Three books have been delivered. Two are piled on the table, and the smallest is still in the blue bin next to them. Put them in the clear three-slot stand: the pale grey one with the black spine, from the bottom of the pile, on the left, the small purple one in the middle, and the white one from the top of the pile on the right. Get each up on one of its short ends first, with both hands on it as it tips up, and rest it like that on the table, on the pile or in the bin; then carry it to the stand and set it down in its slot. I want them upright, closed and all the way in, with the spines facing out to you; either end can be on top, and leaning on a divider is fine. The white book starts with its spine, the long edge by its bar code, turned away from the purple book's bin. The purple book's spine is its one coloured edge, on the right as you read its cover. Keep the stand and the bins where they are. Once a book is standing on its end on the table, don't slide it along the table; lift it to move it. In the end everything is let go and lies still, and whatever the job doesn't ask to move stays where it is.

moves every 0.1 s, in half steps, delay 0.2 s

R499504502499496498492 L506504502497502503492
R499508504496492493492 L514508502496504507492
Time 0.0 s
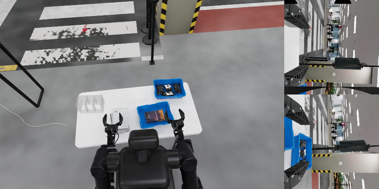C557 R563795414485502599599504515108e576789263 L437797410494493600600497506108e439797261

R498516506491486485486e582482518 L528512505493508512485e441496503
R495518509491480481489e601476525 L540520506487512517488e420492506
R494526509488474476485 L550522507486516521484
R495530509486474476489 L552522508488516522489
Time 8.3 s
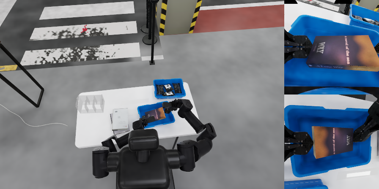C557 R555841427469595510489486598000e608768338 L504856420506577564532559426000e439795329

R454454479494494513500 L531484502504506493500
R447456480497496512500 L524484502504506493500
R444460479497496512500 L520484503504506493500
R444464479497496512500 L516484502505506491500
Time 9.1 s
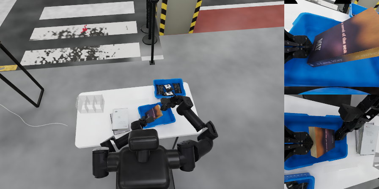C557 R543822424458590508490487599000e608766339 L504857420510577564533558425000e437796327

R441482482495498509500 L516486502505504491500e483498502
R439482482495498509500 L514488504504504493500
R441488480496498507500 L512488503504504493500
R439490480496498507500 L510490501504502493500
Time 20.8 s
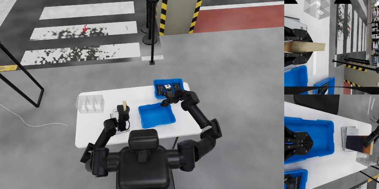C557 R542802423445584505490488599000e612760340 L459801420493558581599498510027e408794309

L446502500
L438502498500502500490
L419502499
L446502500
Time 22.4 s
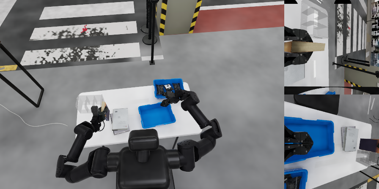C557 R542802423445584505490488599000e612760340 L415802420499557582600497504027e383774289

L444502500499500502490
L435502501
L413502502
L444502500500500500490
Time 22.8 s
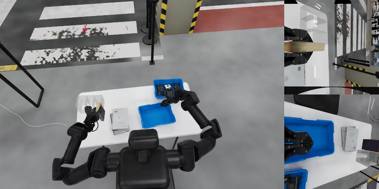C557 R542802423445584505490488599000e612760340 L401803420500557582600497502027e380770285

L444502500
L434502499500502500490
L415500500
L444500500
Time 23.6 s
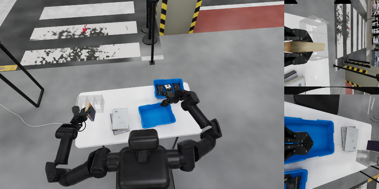C557 R542802423445584505490488599000e612760340 L377804421501558582600498500027e376763284

L479496563500502500490
L485492556
L486492558
L495498567
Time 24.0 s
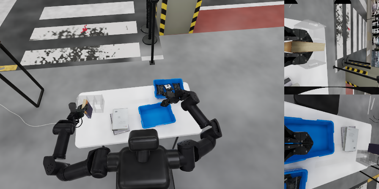C557 R542802423445584505490488599000e612760340 L370804430502558582600498499027e374760293

L495492571e516518571
L497498572
L501506575
L498504555
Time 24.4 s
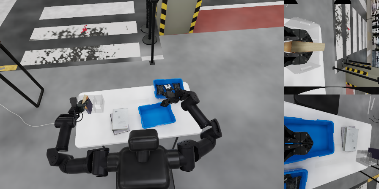C557 R542802423445584505490488599000e612760340 L369805442501558581600499499027e376761305

L497522543
L494542540
L499540527
L497532520
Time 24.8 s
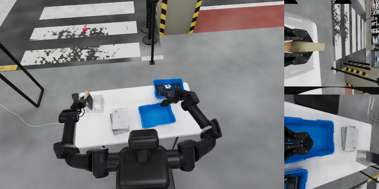C557 R542802423445584505490488599000e612760340 L370809453501557582600499499027e381765316

L492526521
L497532518
L496526515
L494510509
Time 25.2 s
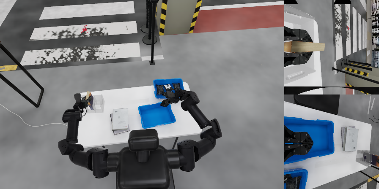C557 R542802423445584505490488599000e612760340 L370817458502558582600498499027e385767322

L494508507
L496510507
L498512508
L497512505
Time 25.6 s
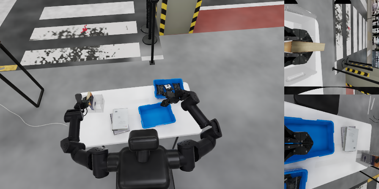C557 R542802423445584505490488599000e612760340 L370820460501558582600498499027e387768325

L497516505
L498516501
L499520498
L500500500500500500490
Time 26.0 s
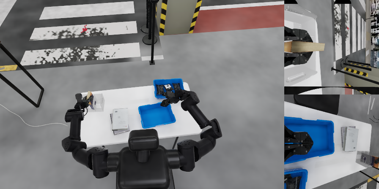C557 R542802423445584505490488599000e612760340 L370820462502556583600498499027e388769326

L500500500
hold
L494504498
L496504499
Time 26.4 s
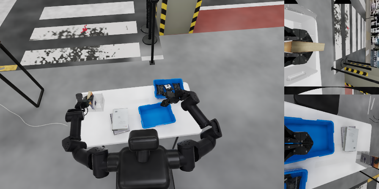C557 R542802423445584505490488599000e612760340 L371820462502556583600498499027e389769327

L496504499
L497504497500500500521
L497502497500500500521
L497502497500500500518
L497504497498500499508
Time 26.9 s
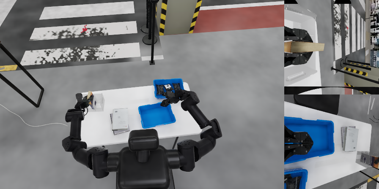C557 R542802423445584505490488599000e612760340 L370820462502556583600498499033e389769327

L497504497
hold
hold
hold
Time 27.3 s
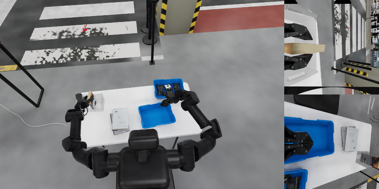C557 R542802423445584505490488599000e612760340 L370821462502557582600498499046e389769327

R494504498500500500514 L500492492
R489506495502500499505 L500484484
R476510489506500500500 L499470465
R465516482509500498500 L501460449
R479514486 L501474465
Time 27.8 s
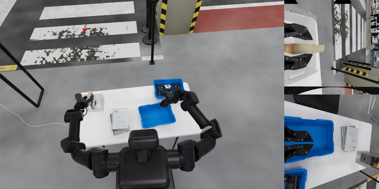C557 R540802423445583506491486599004e612760340 L370818459502556583600498499046e386768324

R475514485504500499505 L505478464501504504500
R463518484509504498506 L512474447501506504500
R466518481507500498505 L504474453501504504500
R461520477507500498505 L518488455499510510495
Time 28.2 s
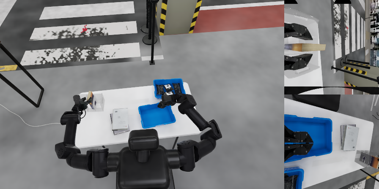C557 R536804422446584511491482598001e613762338 L371813452502556583600498498046e381766315

R454520479511502499505 L530498448500518515495
R442524470511500499505 L539508446501526519492
R444526470511500499500 L545522446500528523494
R442524470511500499500 L549530447500528525493
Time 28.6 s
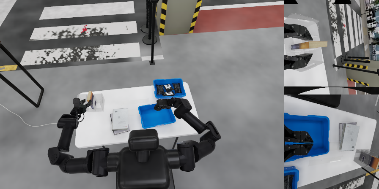C557 R526808418448583519493473596003e611765336 L374808441506555583599508488042e375760303

R444524470511502499500 L551530447500530523495
R442524470511500499500 L549528447500530523494
R442524470511500499500 L547528448500530523495e490472475
R444524470511500499505 L549528449500530523493e494478478
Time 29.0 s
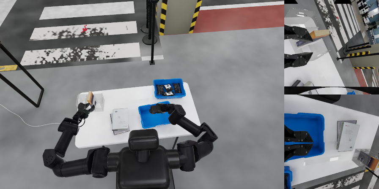C557 R516812414450582528494464593004e608770335 L383812431513555582592525469035e371753296

R442524468511500499505 L547526448502528523495
R444524470511502497500 L547524448502530523494
R442524468511500499500 L547526446500530523495
R440522469511500499500 L547524448500528523493
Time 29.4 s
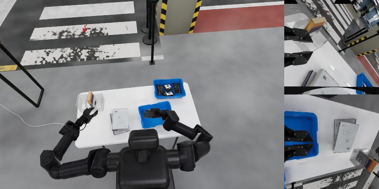C557 R505816409452580536494456589007e603775334 L393816422521557580577541451028e370748291

R444524470511502499500 L548522451503528521495
R440522469511500499500 L548522451503528521494
R441522472511500497500 L547522448501528521495
R443522472513500497500 L549520449501528521493
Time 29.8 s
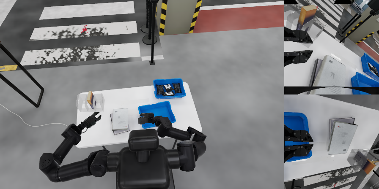C557 R496820405453577543495449586007e596780334 L401820413526560576558553438023e370747287

R443522472513500499500 L546520450503528521495
R449524472509500498500 L543518454503526521494
R457522476507502498500 L536516460502522517495
R464516480507502498500 L531512469501518513500
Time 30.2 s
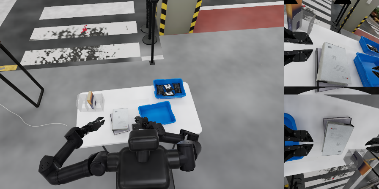C557 R483824400455572552495440580007e587785334 L411825402531564570531563429015e370747283

R478508488 L517508482498510506500
R484508491502500501500 L514506485499508504500
R485506496504500499500 L514506485502508509500
R482508491504500499500 L517506484500508508500
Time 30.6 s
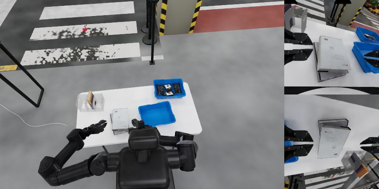C557 R477827397456571555495437577007e580788334 L416827396534566567518565426012e370747281

R486506492e483514485 L514504485499508504500
R488506493e484512483 L509504488501506504500
R492508492 L506504491
R491504495502500501500 L508504492499504502500
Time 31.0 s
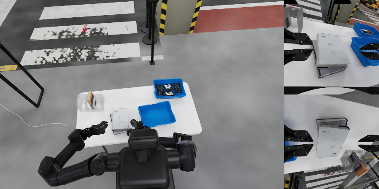C557 R475828396456569558495434575007e578790333 L419828394534568565510566426012e370746281

R489504495504500499505 L509504490501506504500
R488506493 L509504490501506504500
R493504494 L506502493
hold
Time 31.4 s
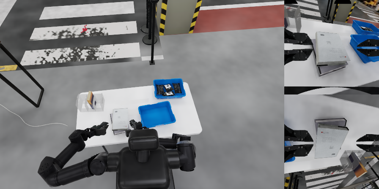C557 R473829395457568558495433574010e576791332 L420829392534568565506567426012e370746280

hold
hold
R497516503501506496500 L499518504501496504500
R494534507502508492500 L498534508502494509500
R488554505508508492500 L502554507506494508500
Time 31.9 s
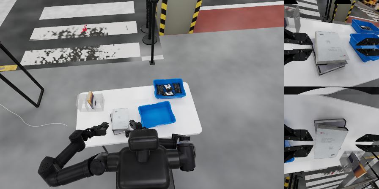C557 R472829396458569559495433574012e575791331 L420830392534568565505567426012e370745282

R492566508514510493500 L504564509512494509500
R495552495505504495500 L499550498504498507500
R498544491505500497500 L498544491503502505500
R498544501512500501500 L496546501512500501500
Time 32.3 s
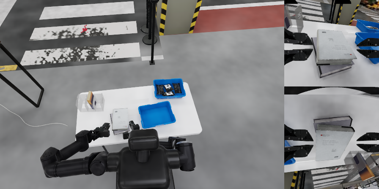C557 R471839398465566566496428569012e568794327 L421839394527566570505572431012e368740294

R496550493506500500500 L503550490507504504500
R492538492502500499500 L509546484
R477514494 L520520495
R472506490499498502500 L525504498
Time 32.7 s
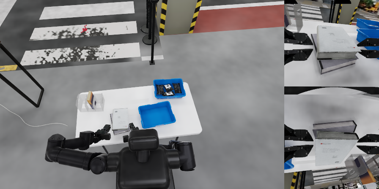C557 R470847397465562571496424565012e567796322 L421847394527561574504576436012e370734312

R468498487 L532496496501504498500
R467498485499496504500 L535494495501506496500
R465494484498494506500 L536494495502506494500
R465492482498492506500 L538492496500506494500
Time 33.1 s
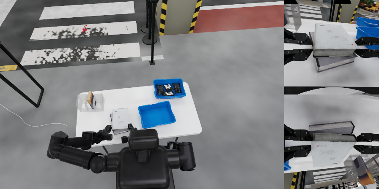C557 R467849397466561571496423564012e564797322 L424849394526562575503576436011e371734316

R465478482492490506500 L536478495492508492500
R465464482485490509500 L536464495486510490500
R466442487478488511500 L536442495483510485500
R470428494477488510500 L539426500480510482500
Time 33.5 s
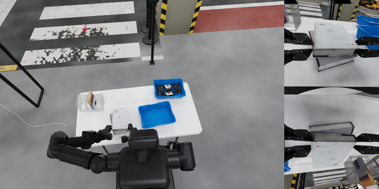C557 R467848396465564568496426567012e564796323 L423848394526565571503573432012e371734315

R473416499472486511500 L542414507476510481500
R473414499468486512500e511466567 L541406509475510479500
R477412502467486514500 L542400513475508477500e502562436
R476412498467484514500 L536402512473508476500e502546463
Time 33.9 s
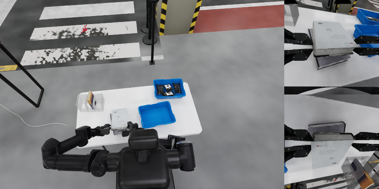C557 R467839396459576551495442581012e567792332 L424840391533577555506556418011e368733302

R480416497467486514500 L538402506464506474500e502522494
R483418502468488512500 L540396506456508470500e502482530
R483422502468490512500 L534408519470506473500
R480430497465490514500 L530426512466504472500e512412586
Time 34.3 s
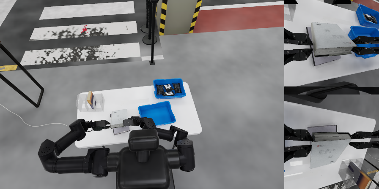C557 R467826396452583527493466594012e569786343 L425827391542583536510535407011e368734299

R479438501465492514500 L526436519470504473500e521376609
R479444501463492513500 L523444514464504474500e530358630
R476450519465494514500 L518444532458506472500e546350661
R475456533468496512500e472454544 L514444549456506472500e562350686
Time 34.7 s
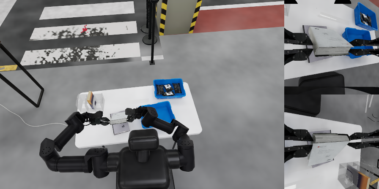C557 R468816397447584503492492599012e567780350 L426818392552583520514515402011e369738304

R471464546468496512500e466446549 L506448572453506473500e584360707
R500500500500500500500 L500500500500500500500
R500500500500500500500 L500500500500500500500
R483512454482488504500 L506490487490500491500
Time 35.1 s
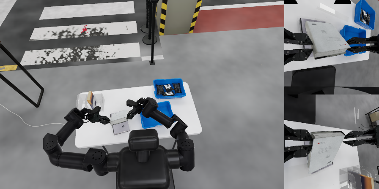C557 R468813403444582489493508599012e564775355 L427817394559580509515501401011e370738311

R490502497491498502500 L503502503
R497492505
hold
hold
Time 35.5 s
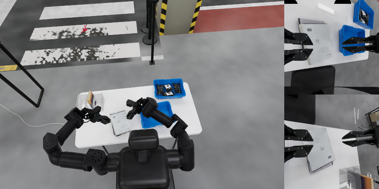C557 R467815400443581484490512599012e564774356 L428816393561579508514498401011e370737311

hold
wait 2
Le501516496
Le503534490
Le504546486
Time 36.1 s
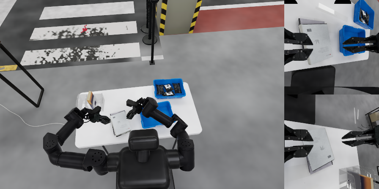C557 R467814400443581484490512599012e564774356 L427816393561579508515498401011e370738311

L503502497e509558484
L498506493e512574478
L492510490e520590472
L489512489e527604468
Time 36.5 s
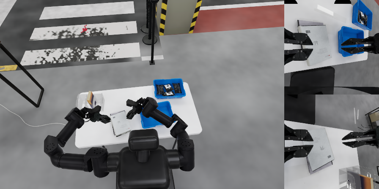C557 R467814400443581484490512599012e564774356 L428815394562578509514500401011e371744310

L482510489496496501500e534616466
L474512487496492501500e541622461
L468512487496490501500e550622461
L464512486496488499500e555618463
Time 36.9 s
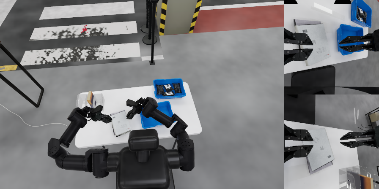C557 R467814400443581484490512599012e564774356 L431815395561579506510500400011e374754309

L462512486494486498500e558608468
L464512486494486500500e545576473
L470510488496488499500
L469512485496492501500
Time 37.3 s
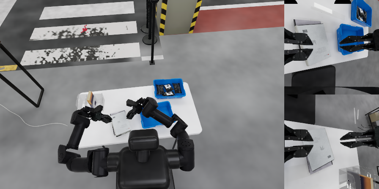C557 R467814400443581484490512599012e564774356 L431815395562578506510500401011e382771308

L468518481493492502500
L468518481493490502500
L468516481493490502500
L479512486496494501500
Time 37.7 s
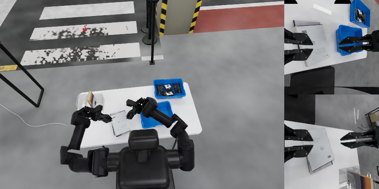C557 R467814400443581484490512599012e564774356 L431814395562578507511501401011e384774307

L486508492
L491504495
L494502498
hold
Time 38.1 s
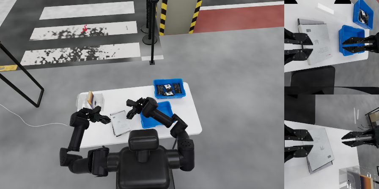C557 R467814400443581484490512599012e564774356 L428816393561579508514499401011e384775305

hold
R502504499506500500500 L499504496503498503500
R505506497513498499500 L500508492509496506500
R510516492521496499500 L503512480516494510500
R516524488530496498500 L503514472521492514500e485488426
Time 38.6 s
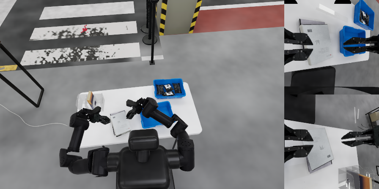C557 R467814400443581486490509599012e565775355 L427817393560579510516501401011e384775303

R517530482533496499500 L503518466524492517500e490490413
R516530479533494499500 L503520464526492517500
R518532478534494497500e552516466 L508520461527492515500
R518530478536494497500e552512466 L508520461526492517500
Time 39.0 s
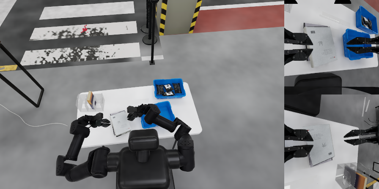C557 R469817399444582504487487598012e572779350 L427820389550582528521519404011e383774288

R518528478536492497500 L508518463526492517500
R519530476534494497500 L508518463525492515500
R516530477532494496500 L508518463523492514500
R514528477528494497500 L509516467521492514500
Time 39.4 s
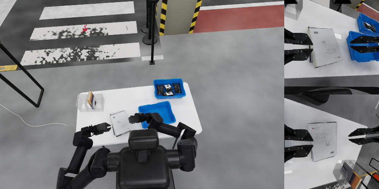C557 R472822397444579524483461590012e582782343 L427824383536580548524542412011e389776270

R511522482519496499500 L509512475516494509500
R510518484515496498500 L508510479511496505500
R509514490515498498500 L505508483511496507500
R509514490515498500500 L508508486511498507500
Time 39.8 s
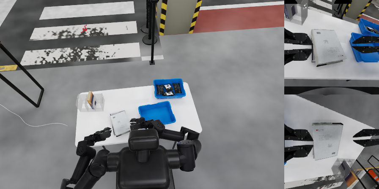C557 R474826394444574537480445581012e588783337 L428827377526575561524556421011e396774255

R507514489515498500500 L510508484511498505500
R509512490509498498500 L507506488507498504500
R505512489509498498500 L507506488505498503500
R505508495513498499500 L505504491509498505500
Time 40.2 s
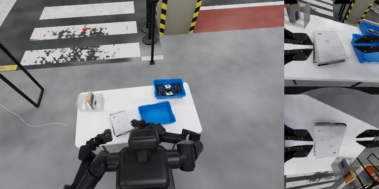C557 R476828393444570544479437574012e591783334 L428828375520571567523563426011e400773249

R505510491 L506504491
R505506495 L505502495
L504498501
hold
